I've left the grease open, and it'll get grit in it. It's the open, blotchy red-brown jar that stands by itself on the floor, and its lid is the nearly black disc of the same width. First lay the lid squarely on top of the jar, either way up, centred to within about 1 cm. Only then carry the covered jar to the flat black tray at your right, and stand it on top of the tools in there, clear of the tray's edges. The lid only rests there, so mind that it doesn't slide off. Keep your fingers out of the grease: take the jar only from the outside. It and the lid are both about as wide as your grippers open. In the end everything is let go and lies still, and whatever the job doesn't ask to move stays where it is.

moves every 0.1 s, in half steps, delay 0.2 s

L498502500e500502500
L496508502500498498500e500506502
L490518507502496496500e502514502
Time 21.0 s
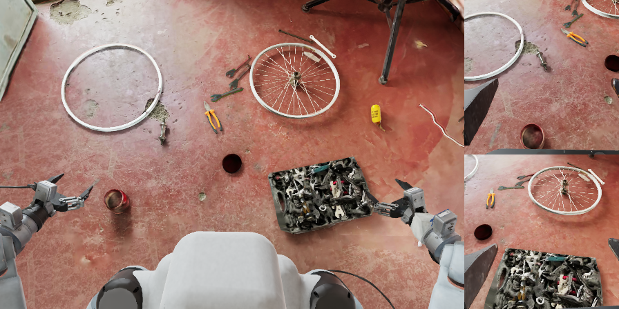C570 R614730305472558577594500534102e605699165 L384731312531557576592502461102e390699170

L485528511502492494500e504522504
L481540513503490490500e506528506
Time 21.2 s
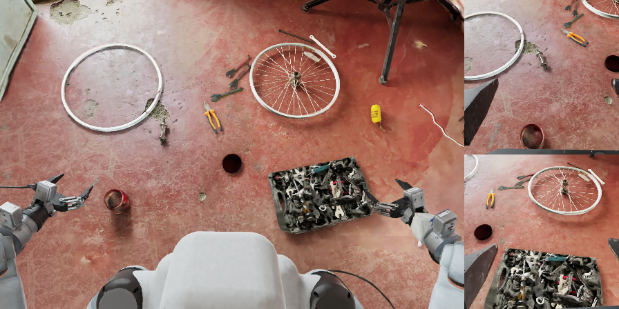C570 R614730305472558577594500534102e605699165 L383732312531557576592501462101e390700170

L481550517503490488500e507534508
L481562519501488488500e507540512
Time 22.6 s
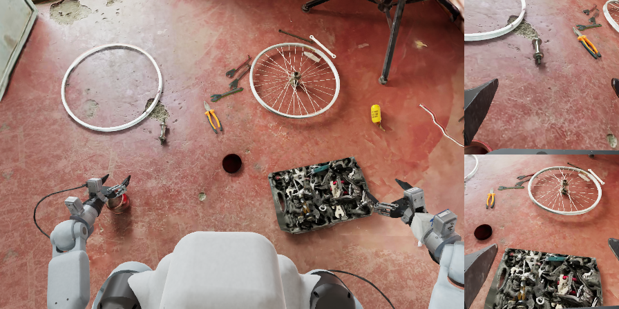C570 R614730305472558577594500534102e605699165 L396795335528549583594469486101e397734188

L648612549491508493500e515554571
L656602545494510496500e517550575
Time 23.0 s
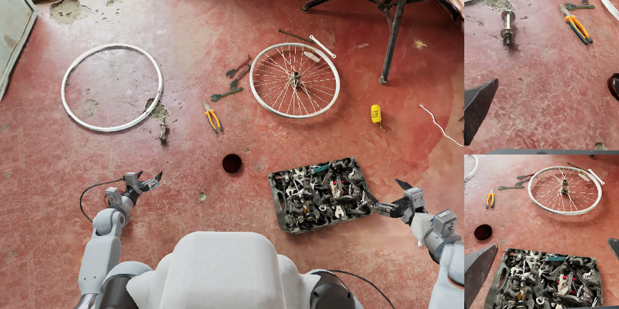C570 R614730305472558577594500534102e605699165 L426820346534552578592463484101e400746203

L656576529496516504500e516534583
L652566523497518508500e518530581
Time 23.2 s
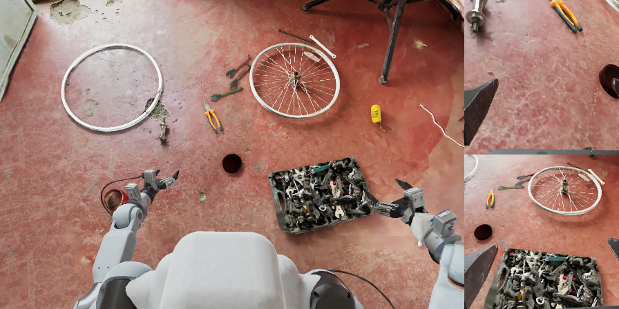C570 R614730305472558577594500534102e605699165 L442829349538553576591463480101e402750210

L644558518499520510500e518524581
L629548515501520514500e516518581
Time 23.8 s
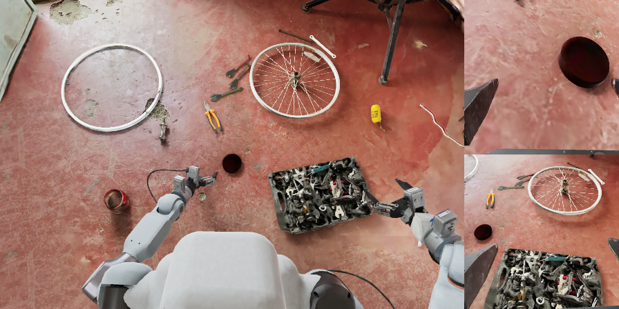C570 R614730305472558577594500534102e605699165 L480844354544558569590475463101e407756234

L561524508509516517500e513500563
L549522508509516517500e510496557
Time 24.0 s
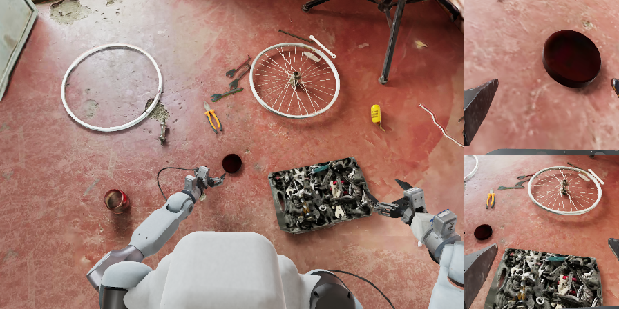C570 R614730305472558577594500534102e605699165 L486847355545559567589480459101e407756239

L539518509509514515500e510496551
L529514510507510514500e507494546
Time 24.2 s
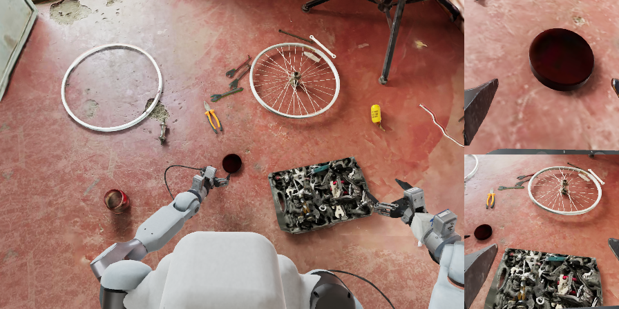C570 R614730305472558577594500534102e605699165 L493849355545559567587488452101e409756246

L523512506507510512500e507494538
L517506507507508510500e506494530
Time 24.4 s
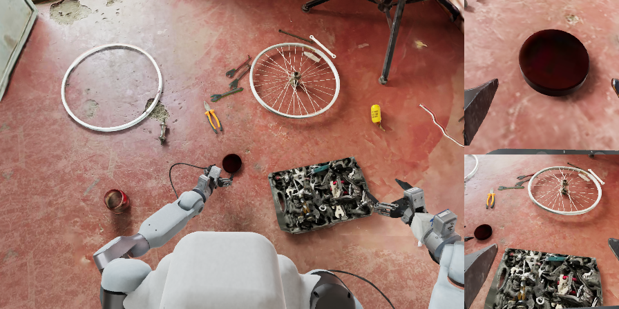C570 R614730305472558577594500534102e605699165 L495851356545560567586492449101e410756250

L508506505505506508500e504496522
L506502504502504504500e503498514
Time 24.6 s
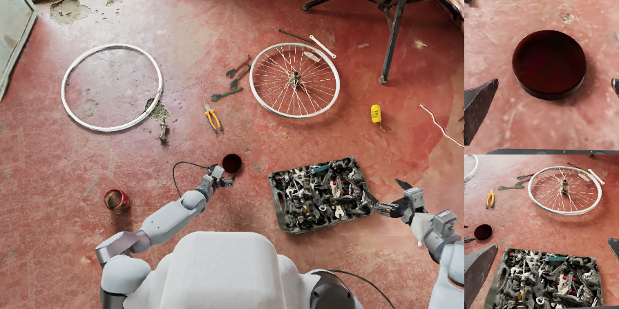C570 R614730305472558577594500534102e605699165 L497852357544560567584498446101e410755254

L504500504e502500506
hold
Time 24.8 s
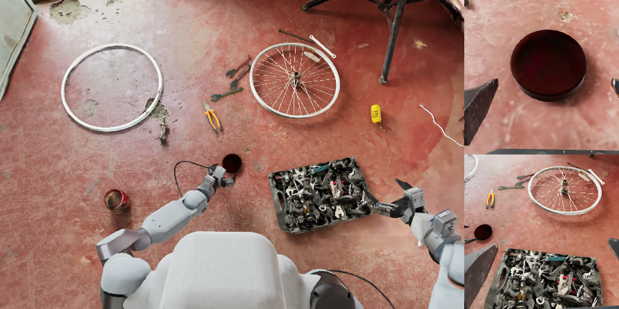C570 R614730305472558577594500534102e605699165 L498852357544560567584499445101e410755255

hold
hold
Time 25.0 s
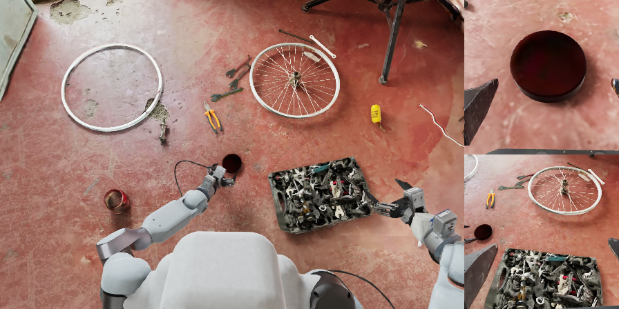C570 R614730305472558577594500534102e605699165 L498852358544560567583499445101e411755256

hold
L505510512
L508520522
L510526525
L506528526
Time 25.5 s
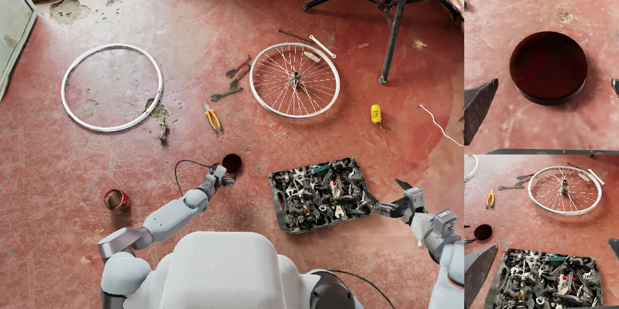C570 R614730305472558577594500534102e605699165 L499853359545560567583499445101e412755257

L508526524
L506524524
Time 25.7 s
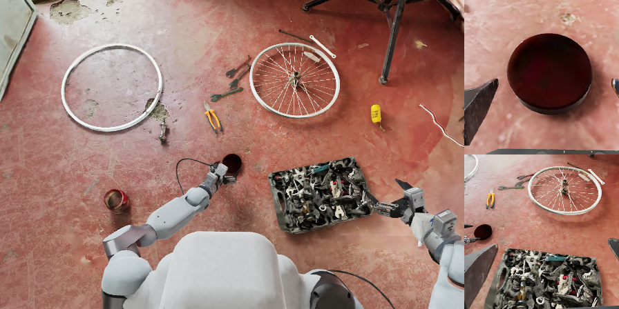C570 R614730305472558577594500534102e605699165 L501856362545560567583499445101e416756259

L508520522
L508518522
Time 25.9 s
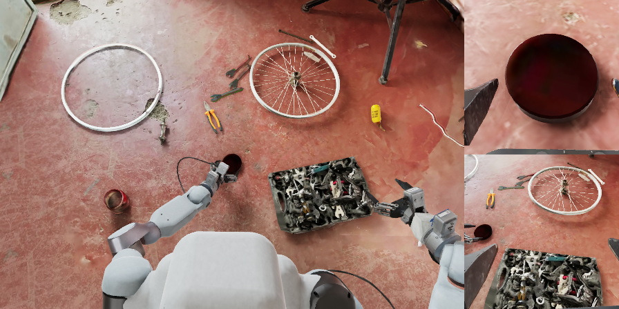C570 R614730305472558577594500534102e605699165 L502858365545560567583499445101e419757261

L509516519
L507514516
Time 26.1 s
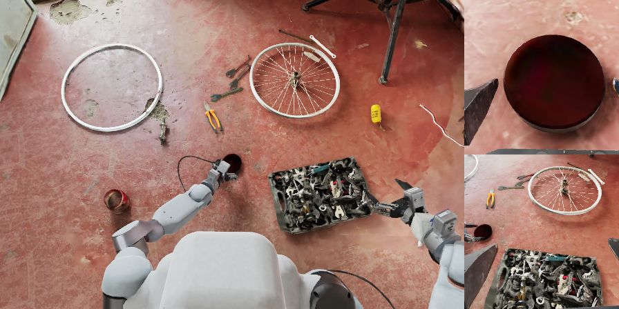C570 R614730305472558577594500534102e605699165 L503860367545560567583499445101e422757263

L505512512
L502506506500500502460
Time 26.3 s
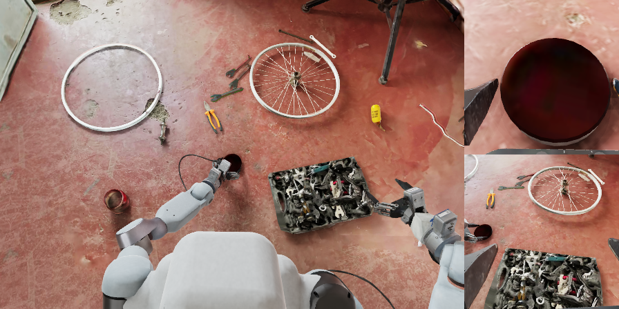C570 R614730305472558577594500534102e605699165 L503861368545560567583499445101e424757264

L500502502500500502460
L500502500500500500460
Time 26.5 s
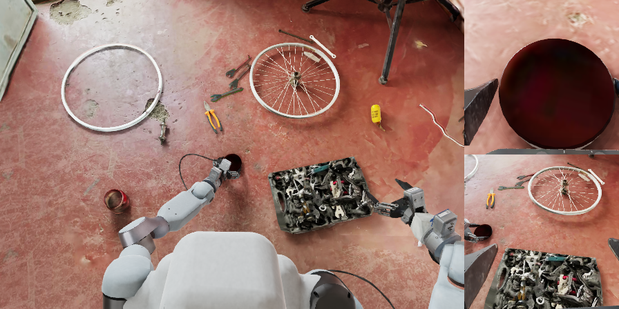C570 R614730305472558577594500534102e605699165 L504862369544560567583500445098e426757265

L500502500500500500460
L500502500500500500460
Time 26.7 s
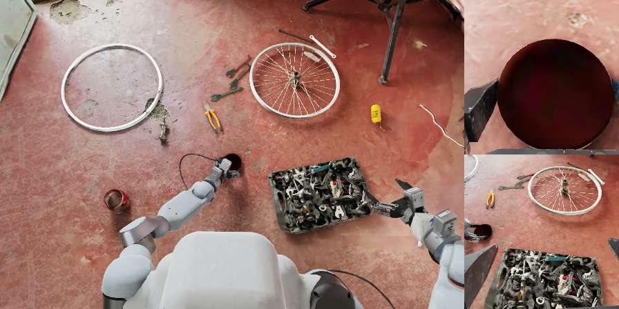C570 R614730305472558577594500534102e605699165 L504862369544560567583500445094e426757265

L500490498
L500478498
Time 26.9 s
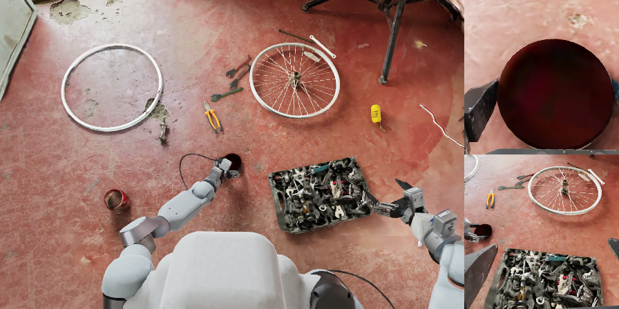C570 R614730305472558577594500534102e605699165 L504862370544560567583500445094e426757265

L500480500
L502490500
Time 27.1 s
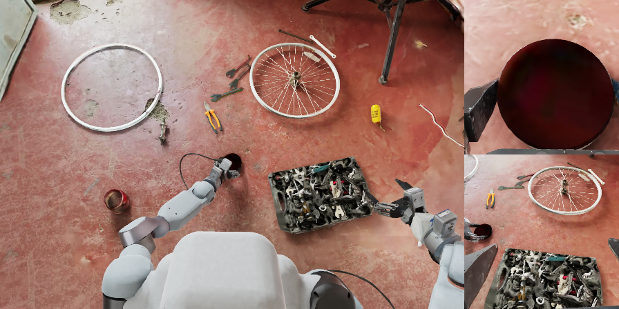C570 R614730305472558577594500534102e605699165 L504860369544560567583500445094e425757265

hold
L496502498
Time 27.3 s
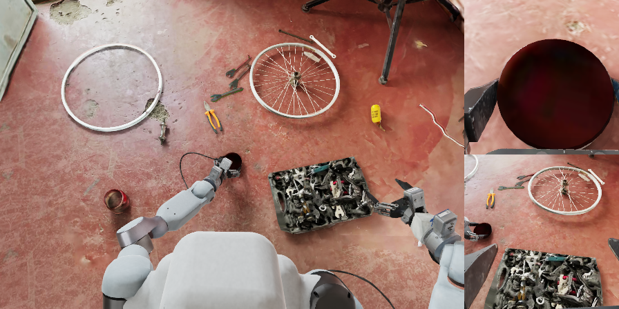C570 R614730305472558577594500534102e605699165 L504859370544560567583500445094e424757265

L496502498
L496502498
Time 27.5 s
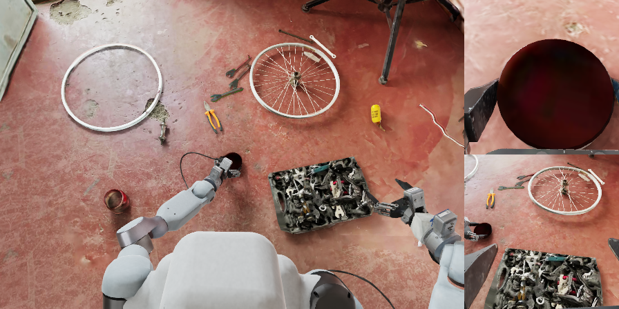C570 R614730305472558577594500534102e605699165 L505859369544560567583500444094e424757265

L494502498
L496502500
L498500500
hold
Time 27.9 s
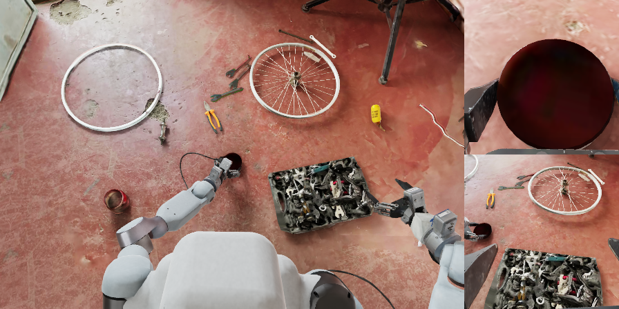C570 R614730305472558577594500534102e605699165 L504859369544560567583500445094e424757265

hold
L494496498500496500490e496502494
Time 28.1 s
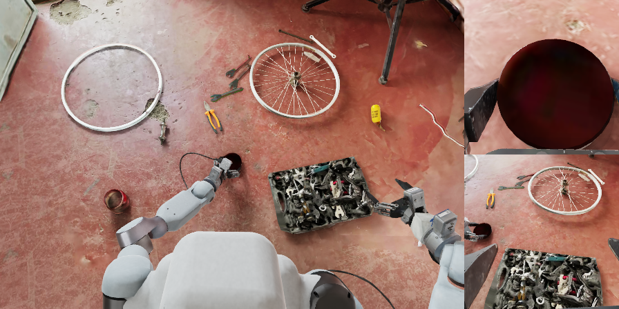C570 R614730305472558577594500534102e605699165 L504859369544560567583500445094e424757264

L479490493500490498490e484502479
L461480483498482496490e469504460
L440468476498476496490e454504443
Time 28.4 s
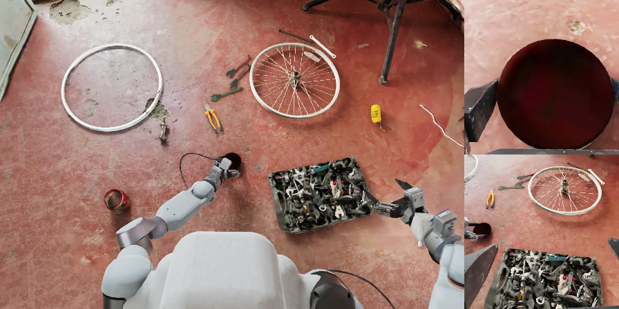C570 R614730305472558577594500534102e605699165 L503858369543560568584500446094e423757263

L428450471500472494490e445500432
L415436468500468496490e440496424
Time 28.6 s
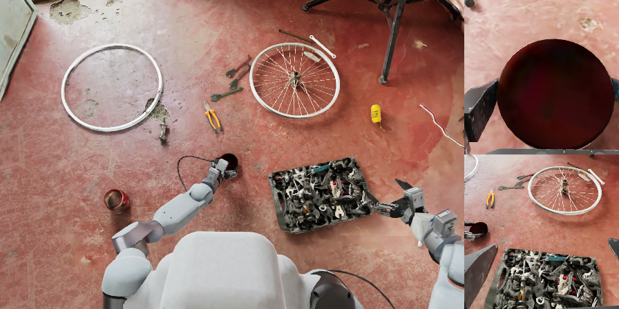C570 R614730305472558577594500534102e605699165 L497857367538560570588499453094e420757259

L405428463500468498490e438490420
L409416463502472498490e440484422
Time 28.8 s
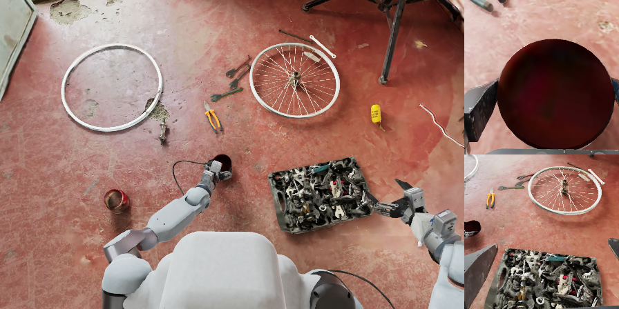C570 R614730305472558577594500534102e605699165 L489852365530560574593498463094e414757252

L411416464502474500490e445480430
L426420469502478502490e454478441
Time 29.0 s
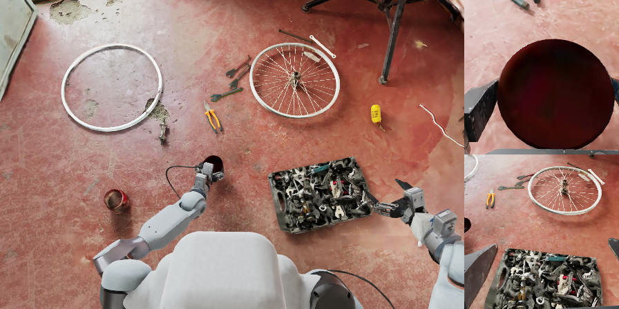C570 R614730305472558577594500534102e605699165 L475843360519560577597499476094e407755243

L448434476502486500490e465482456
L471456484502492500490e478488474
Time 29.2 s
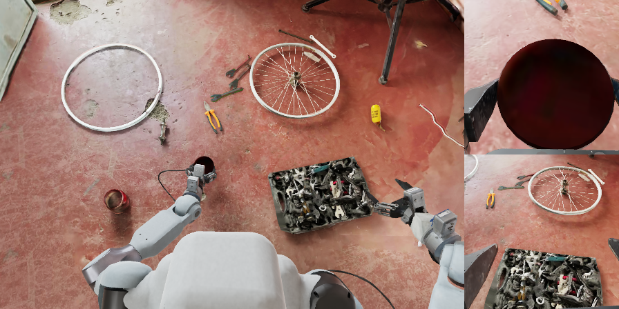C570 R614730305472558577594500534102e605699165 L468837357513560579599500483094e403754238

L487482493e491494489
L502496498
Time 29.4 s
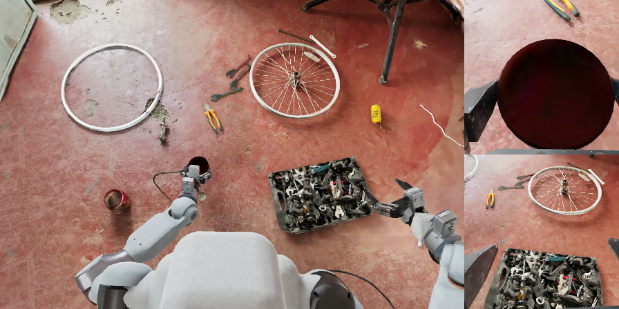C570 R614730305472558577594500534102e605699165 L463831355509559580599501488094e400752234

hold
hold
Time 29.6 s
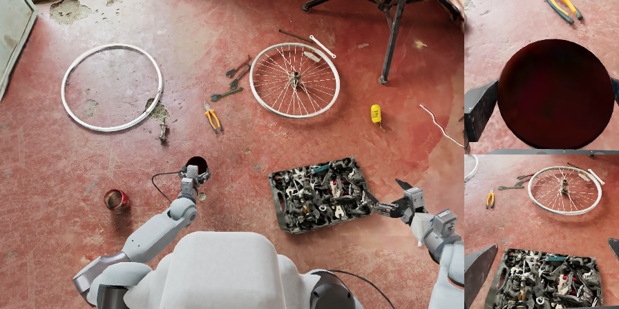C570 R614730305472558577594500534102e605699165 L463830355509559580599500489094e399752233

hold
L480500501500494498490e498498494
L424500504500476496490e498498476
L346500499500450496490e501498454
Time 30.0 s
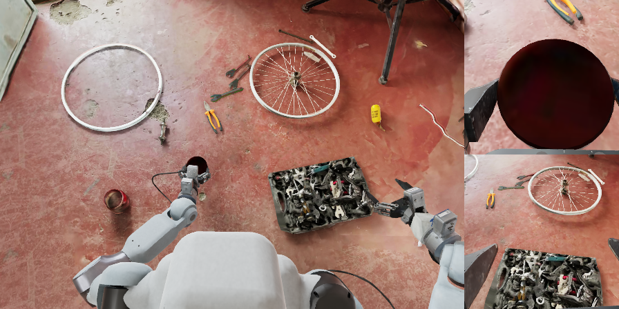C570 R614730305472558577594500534102e605699165 L463830355509559580599500489094e399752233

L278502480500430496490e501496434
L235504445500418498490e502492422
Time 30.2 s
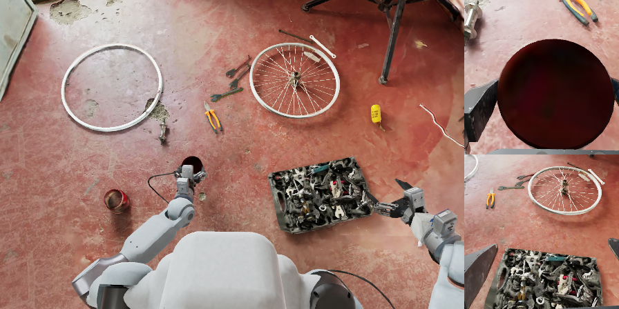C570 R614730305472558577594500534102e605699165 L448830355496560580600498506094e399752229

L212506405498412500490e502486416
L222502370498414502490e502482418
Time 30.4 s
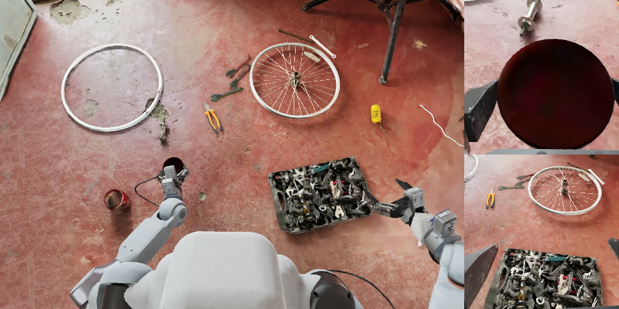C570 R614730305472558577594500534102e605699165 L422831350474560576594497535094e399751221

L257496357498422504490e503480426
L314494369496438504490e502482442
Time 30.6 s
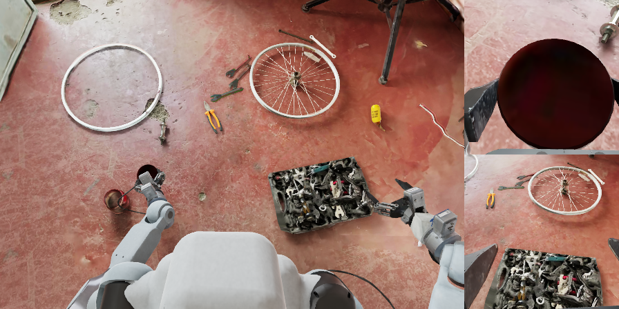C570 R614730305472558577594500534102e605699165 L400831341457560567583498556094e399750215

L389494412498462502490e501488464
L455494463500486502490e501494482
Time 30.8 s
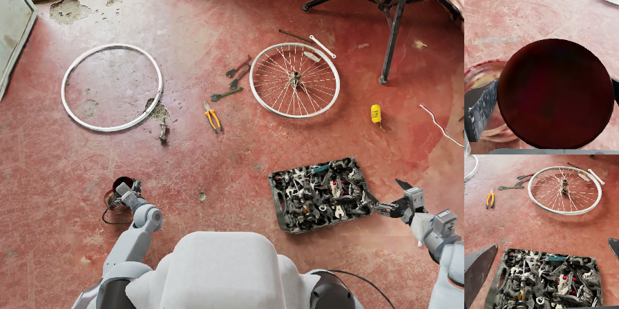C570 R614730305472558577594500534102e605699165 L377831327440560553566500575094e399748209

L493498492
hold
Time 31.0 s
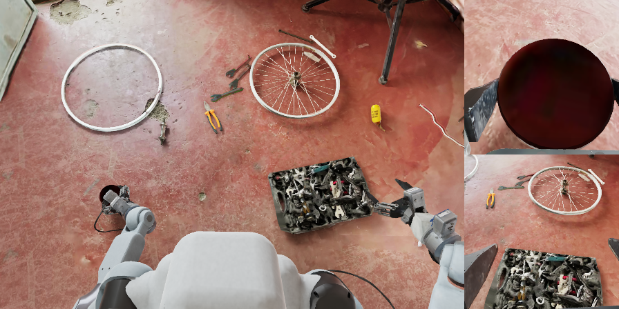C570 R614730305472558577594500534102e605699165 L368830320434560546557501582094e400747206

hold
hold
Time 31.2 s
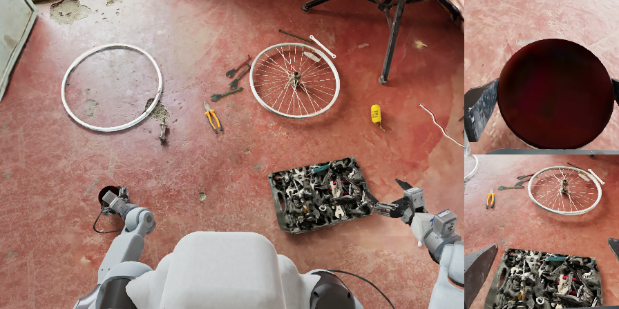C570 R614730305472558577594500534102e605699165 L368830319434560545557501582094e400747205

L498512502
L496524500
L496526498
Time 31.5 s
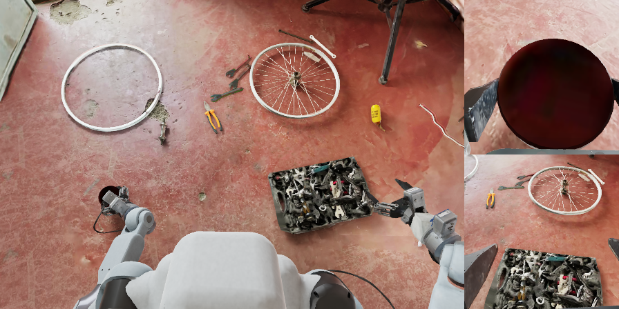C570 R614730305472558577594500534102e605699165 L367831319434560545557500582094e400747206

L498522500
L500516502
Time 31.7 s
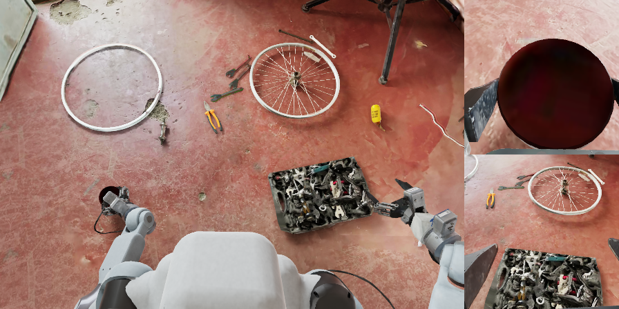C570 R614730305472558577594500534102e605699165 L367833319434560545557500582094e400748206

L500516502
L500510500500500500514
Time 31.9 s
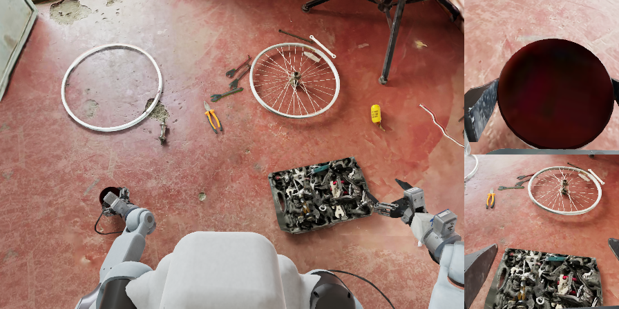C570 R614730305472558577594500534102e605699165 L367835319434560545557501582094e401748207

L500504500500500500508
L502502502500500500507
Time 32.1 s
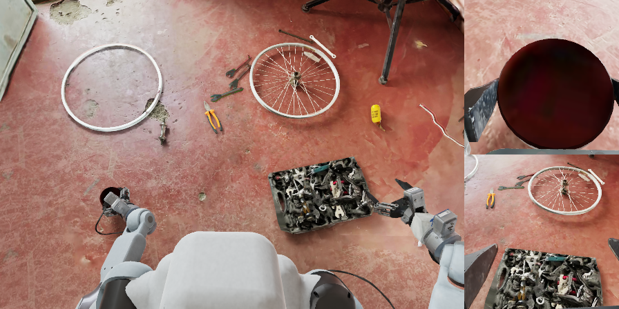C570 R614730305472558577594500534102e605699165 L367836319434560545557501582094e401748207

hold
hold
